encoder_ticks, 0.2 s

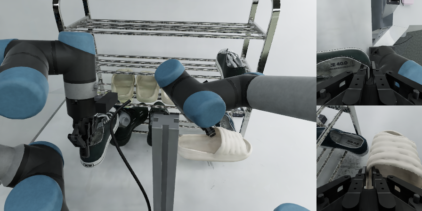R joints -151 -106 129 -112 -123 99, 297 -136 229, 25 -49 -84, -93 -37 -6, 9. L joints -241 -138 130 -74 -102 31, 137 219 269, -25 2 -97, -97 1 26, 6. Camera -244 -20 693, 82 9 -57, 10 -99 0
330,843,3516,777,643,3171,9,-697,475,3530,1210,884,2397,6

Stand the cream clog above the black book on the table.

319,871,3499,892,650,3343,0,-697,475,3530,1210,884,2397,0
